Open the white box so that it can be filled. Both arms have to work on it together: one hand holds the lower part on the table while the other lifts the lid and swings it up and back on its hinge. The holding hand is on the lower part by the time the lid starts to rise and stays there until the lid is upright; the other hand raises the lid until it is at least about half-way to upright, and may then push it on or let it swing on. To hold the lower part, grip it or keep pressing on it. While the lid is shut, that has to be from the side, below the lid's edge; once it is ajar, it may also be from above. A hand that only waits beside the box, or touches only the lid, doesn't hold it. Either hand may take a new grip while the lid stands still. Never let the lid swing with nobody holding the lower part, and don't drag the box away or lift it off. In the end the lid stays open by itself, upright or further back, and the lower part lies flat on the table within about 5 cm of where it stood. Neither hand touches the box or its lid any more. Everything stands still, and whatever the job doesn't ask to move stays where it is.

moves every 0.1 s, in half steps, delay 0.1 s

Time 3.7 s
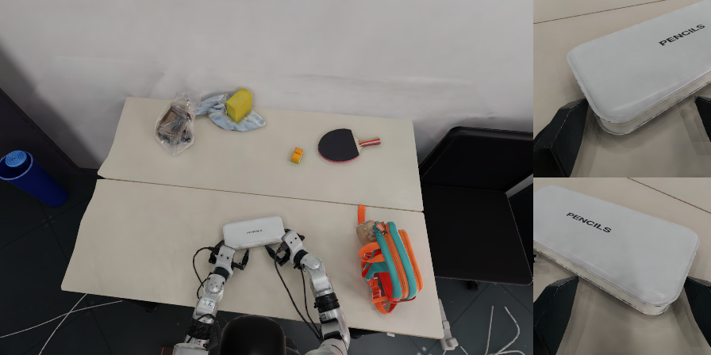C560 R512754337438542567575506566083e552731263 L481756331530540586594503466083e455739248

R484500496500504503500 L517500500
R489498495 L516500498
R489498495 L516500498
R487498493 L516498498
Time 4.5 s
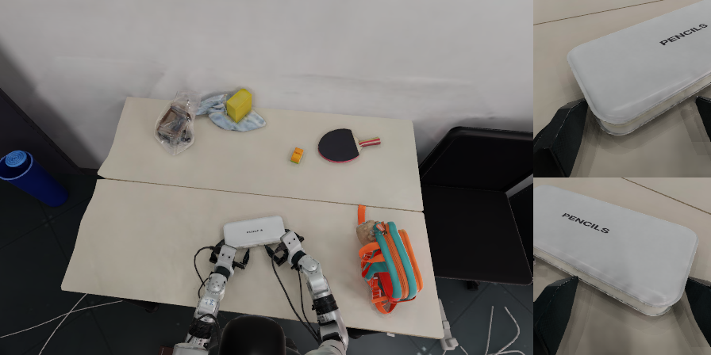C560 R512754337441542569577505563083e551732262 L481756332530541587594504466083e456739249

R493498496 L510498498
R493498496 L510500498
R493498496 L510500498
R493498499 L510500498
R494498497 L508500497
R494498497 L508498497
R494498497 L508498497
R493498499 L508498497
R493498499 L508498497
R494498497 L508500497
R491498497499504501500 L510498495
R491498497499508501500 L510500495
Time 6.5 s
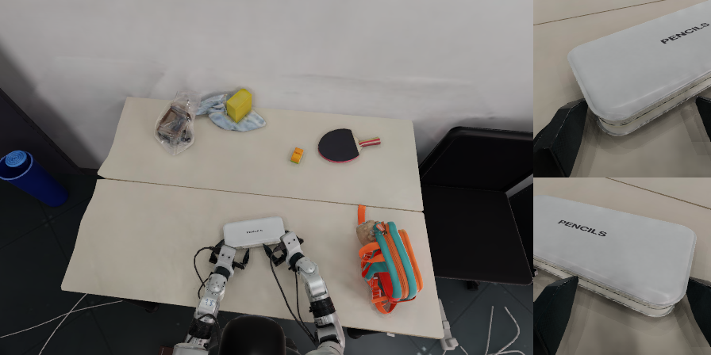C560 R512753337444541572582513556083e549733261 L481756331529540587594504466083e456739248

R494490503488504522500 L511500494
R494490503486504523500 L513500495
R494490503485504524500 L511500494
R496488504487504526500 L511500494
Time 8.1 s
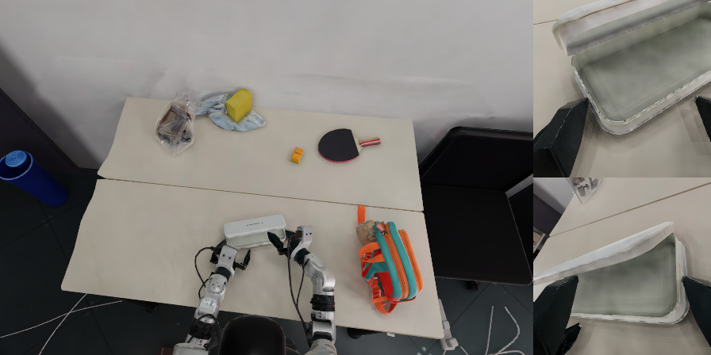C560 R515747341440530574569566529083e544733263 L482756331531540586594503465083e456739248

R500500494489486512500 L493500496
R507502493492490509500 L483498495
R518502490494494503500 L469498492
R529502492496496502500 L456496494
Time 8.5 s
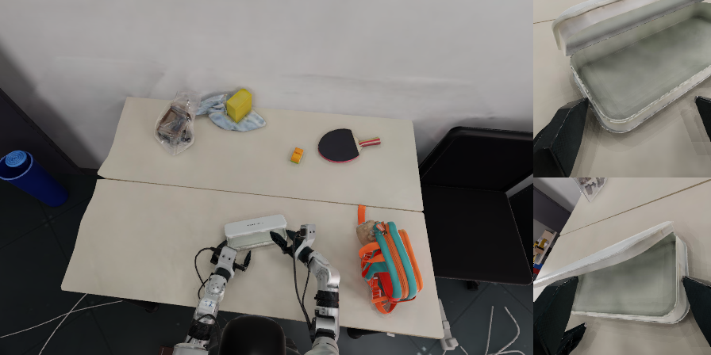C560 R515747340434528569563571531083e546732265 L482756330535540585592501462083e455739247

R521506492504498484500 L456490494500492503500
R518516495513502466500 L457482495500490506500
R515518495524504451500 L460474498503486508500
R517520497527506446500 L465470500502484510500
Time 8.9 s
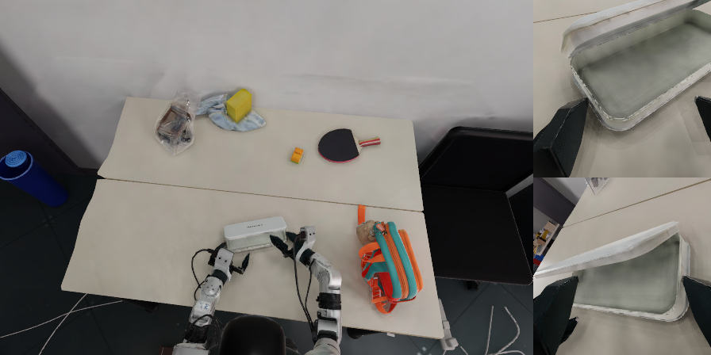C560 R515747337434530568568562539083e548733263 L482753327538540584591499459083e454739246

R517516500528506444500 L470476505500480508500
R518516501530508445500 L473484508500480508500
R521512504520508461500 L473492511502482507500
R521508506509508476500 L471498508500486508500
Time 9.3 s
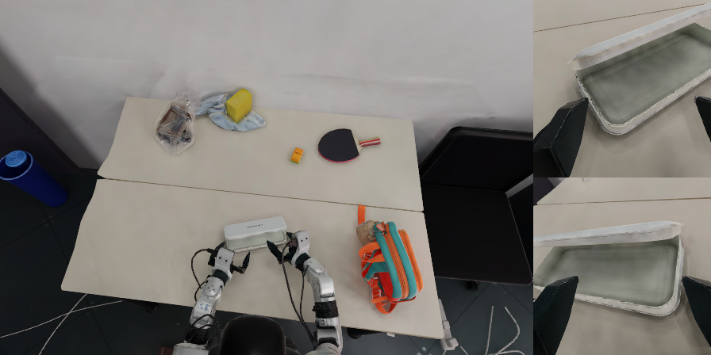C560 R514749336441534574580537547083e548734259 L482749327535540585593499462083e455739247

R523506508501508487500 L468500508502486510500
R523508508498508490500 L468500508502488510500
R523508508500508492500 L466500509503488508500
R526508508500508492500 L468500508503488508500
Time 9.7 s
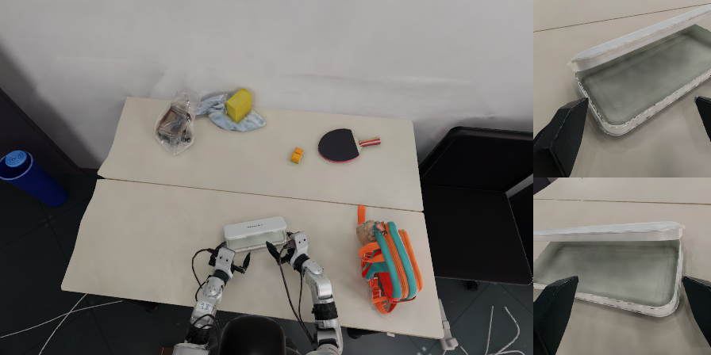C560 R515749336443534574581534547083e548735258 L482749327534540585593499463083e455739247

R519506507500506494500 L472500506502490507500
R513506504498504496500 L480502503502492504500
R509502503 L489502500
R504500501 L494502500
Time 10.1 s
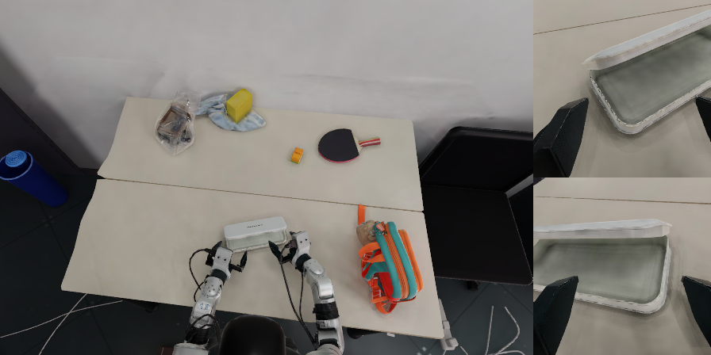C560 R517750337445536575583532545083e549734258 L479749328529540587595502467083e455739247

hold
hold
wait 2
R503500500 L512502511499494499500
R506498503 L522504523499488499500
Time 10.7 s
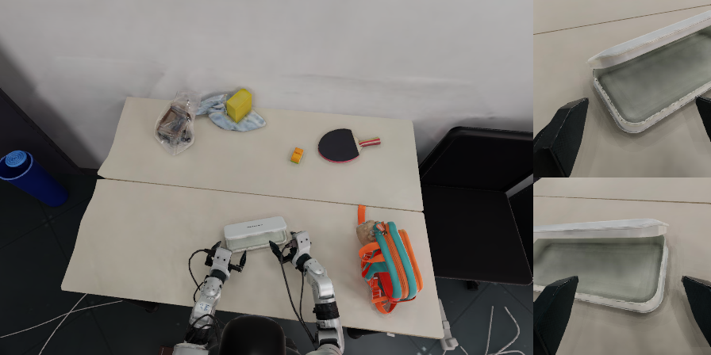C560 R517750337446536576584532545083e549734259 L478749328528540587595502469083e456739247

R503500508 L530508529497492500500
R498500514 L532514525
R495502517 L522520515
R491500516 L517522508
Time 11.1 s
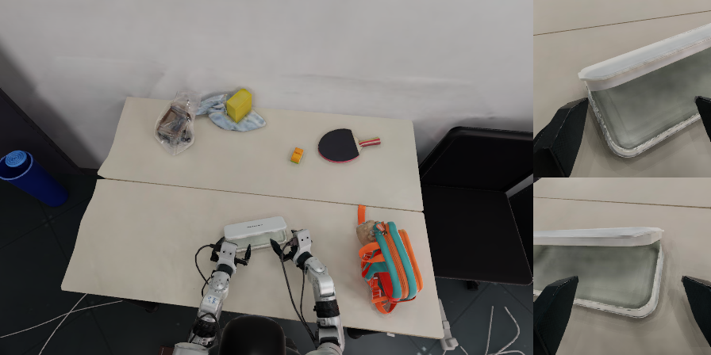C560 R518749339446536576584531545083e549733260 L482751333524541588596502473083e459739251

R492500514500500500500 L511520503
R492498512 L510520501
R493494510501504499500 L507516498
R495488509501506499500 L507514496
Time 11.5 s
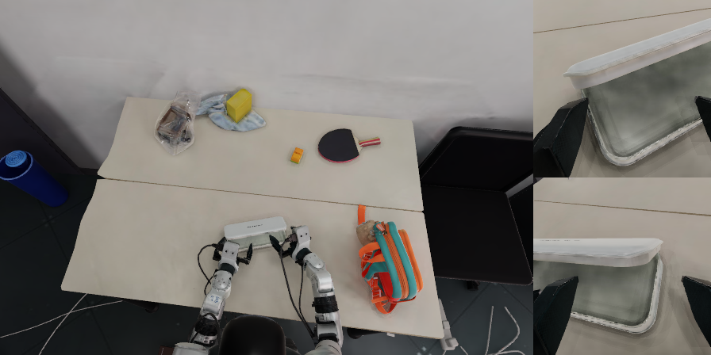C560 R517749342447536577584531544083e548733262 L483752334524538589596502473083e460739251

R495478511503508497500 L506514494
R496468516507510496500 L506514494
R494464521508514494500 L506514494
R492464526508516494500 L506514494
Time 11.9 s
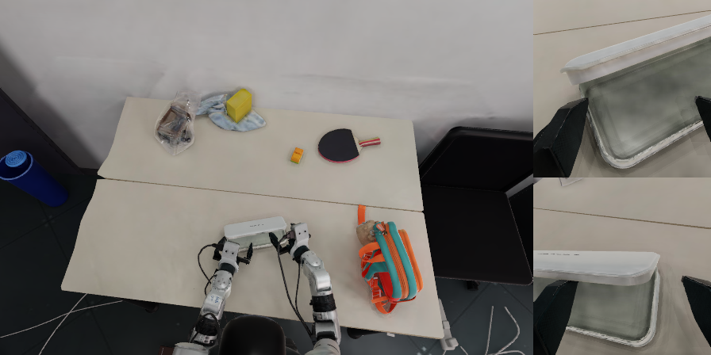C560 R517745344453536581588527539083e546732264 L483752334524538589596502474083e460739251

R492466534507516493500 L504514493
R493470540507518490500 L504512493
R493480543507518490500 L503512494
R493490543505520489500 L503510494
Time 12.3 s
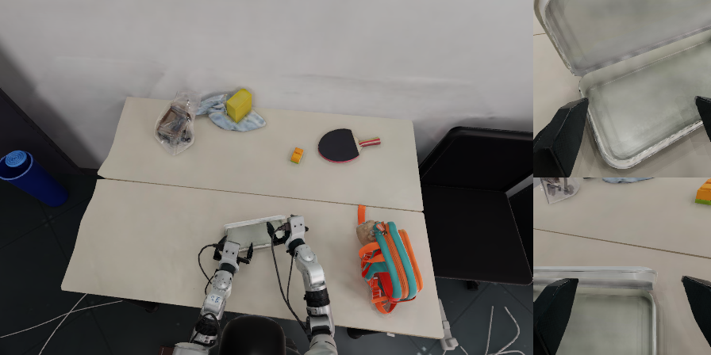C560 R516738351464533587593521531083e542731269 L483752334523538589596503474083e460739251

R491498544505518489500 L503510494
R488500541505518489500 L503510494
R491506536505516491500 L503510494
R489508529505512491500 L503510494
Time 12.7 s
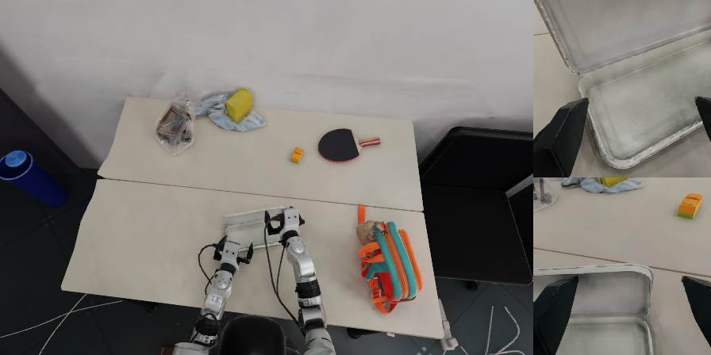C560 R515738358476533591597515520083e537729273 L483752334523538589596503474083e460739251

R491508521504508493500 L503510494
R491506516503506494500 L501510496
R490504510 L501510496
R490500505 L501510496
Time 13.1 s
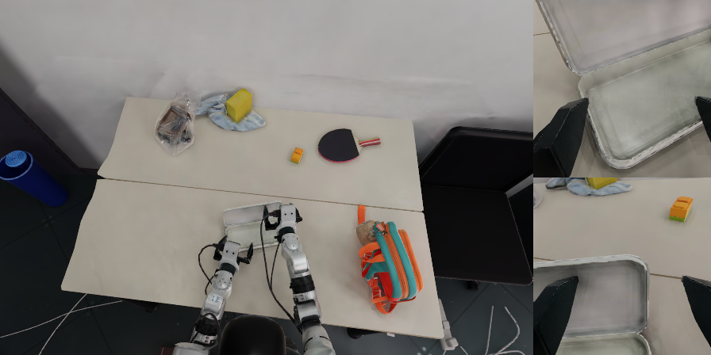C560 R515740361482532593598512515083e534727275 L483752334523538589596503474083e460739251

R490498502 L501510496
R492496500 L501510496
R489494500 L501510496
R489496500 L501510496
R492496500 L501510496
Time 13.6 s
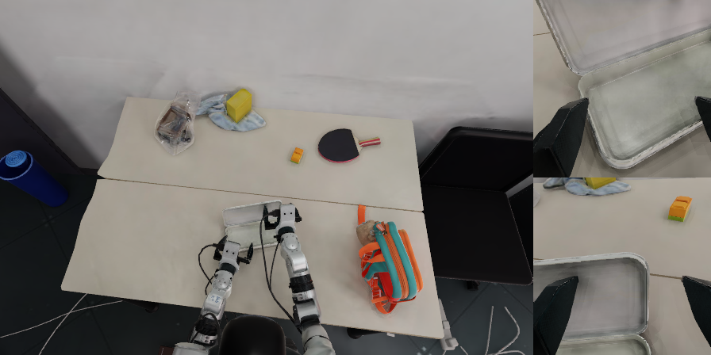C560 R515740361482532593598512515083e534727275 L483752334523538589596503474083e460739251

R494498500 L501510496
L501510496
L500510494
L500510494
L501510496
L500510494
R504496479 L501500496
R507492455 L501490496
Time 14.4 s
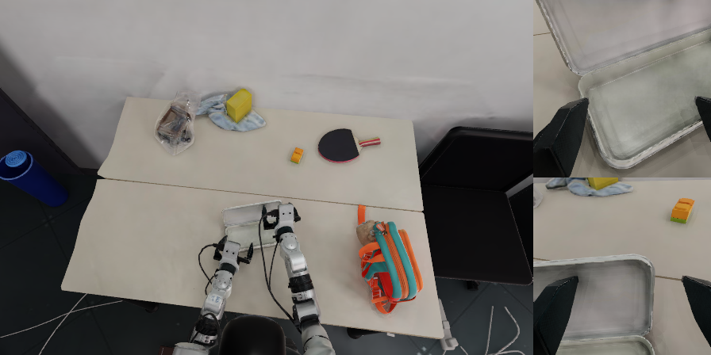C560 R514739361482532593598511516083e535729273 L483752334523539589596503473083e460739251

R515490423 L501472493
R523488406 L498456493
R526488397 L492442482504502498500
R527488393 L489428473511504497500
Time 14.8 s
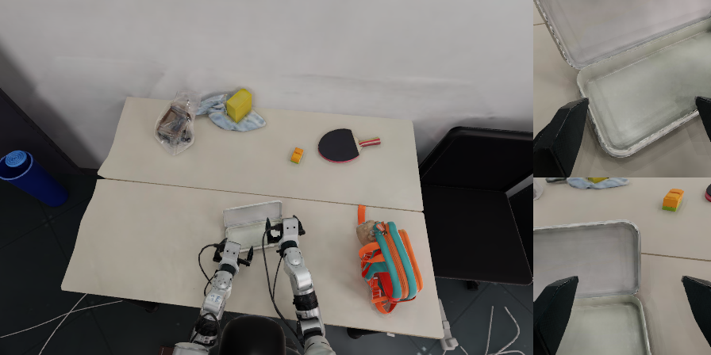C560 R519740346483532593598511515083e538735262 L483751331524546585596503472083e459739250

R524490407 L479426452513508495500
R522492419 L470436436513510495500
R515494443 L473444441513510495500
R513498457 L482446458515508495500
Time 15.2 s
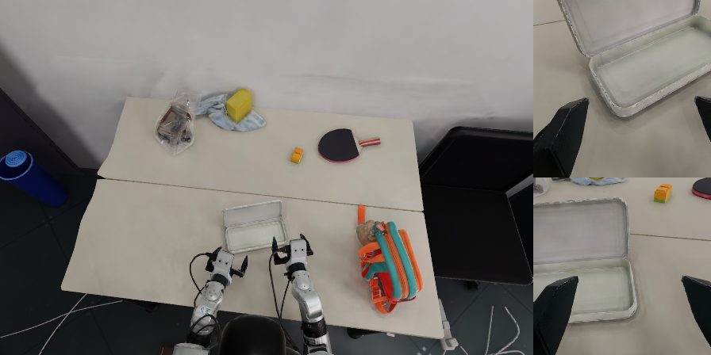C560 R523738331482531593598510515083e541738251 L479745319528547584594502467083e456739245

R508500477 L493454485514506497500
R507504487 L497464500514502497500
R504508493 L499470507513500498500
R504510493 L499472510513500498500
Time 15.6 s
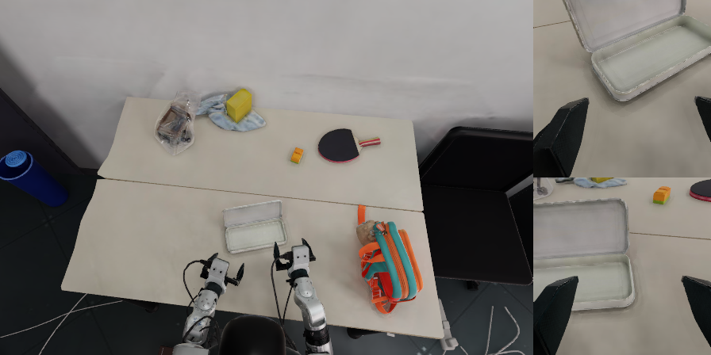C560 R523737329482530594598510516083e542739247 L478743316531545584594501465083e453738242

R504510493 L499472510513500498500
R504510493 L499474510511500497500
R504506496 L500478508510500498500
R503502497 L500486506507500498500
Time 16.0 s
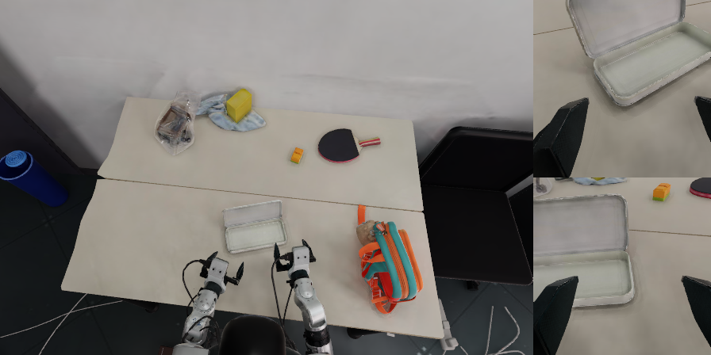C560 R524738329482531593598511516083e542739247 L478741317531542585594502465083e453738242

L500492503
hold
hold
hold
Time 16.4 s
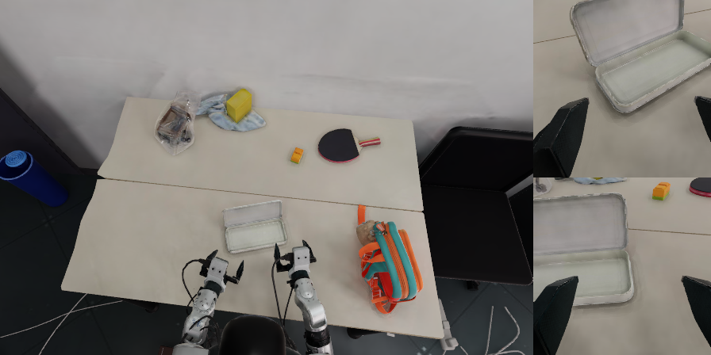C560 R524738329482531593598511516083e543739247 L478739318531540586594502465083e453738242

hold
hold
hold
hold
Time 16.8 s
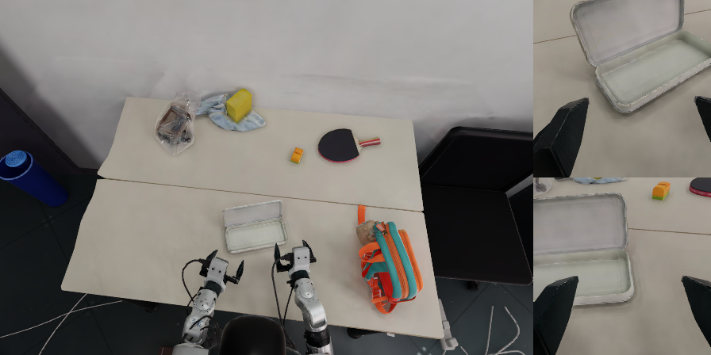C560 R524738328482531593598511516083e543739247 L478739318531540586594502465083e453738242

hold
hold
hold
hold
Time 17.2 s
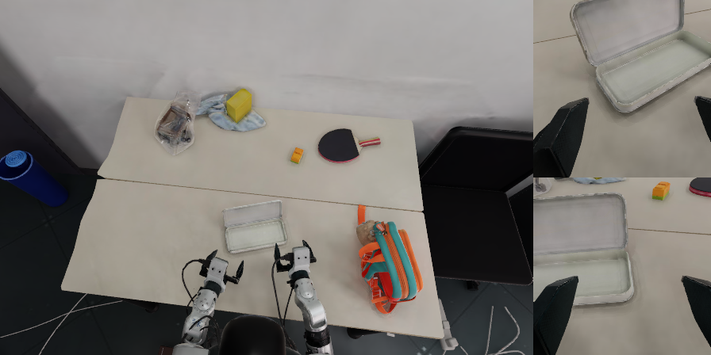C560 R524738328482531593598511516083e543739247 L478740318531540586594502465083e453738242

hold
hold
hold
hold
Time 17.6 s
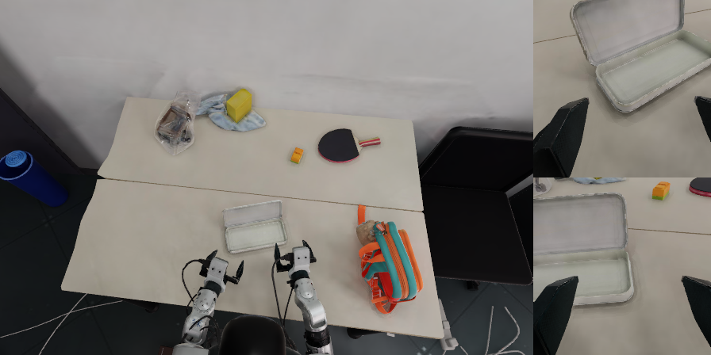C560 R524738328482531593598511516083e543739247 L478740318531540586594502465083e453738242

done
